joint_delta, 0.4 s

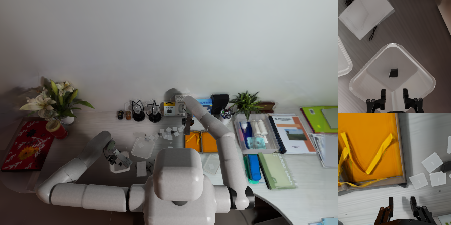R joints 84 0 -117 -27 -6 -50 55, 571 -94 59, 5 2 -100, 17 98 3, 33. L joints -107 86 125 -114 8 -4 -74, 297 378 82, -1 0 -100, -83 55 1, 34. Camera -140 40 1234, 57 0 -82, -1 -100 0

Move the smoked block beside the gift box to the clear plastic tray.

R501500497501493490491499 L491506492495495498486501
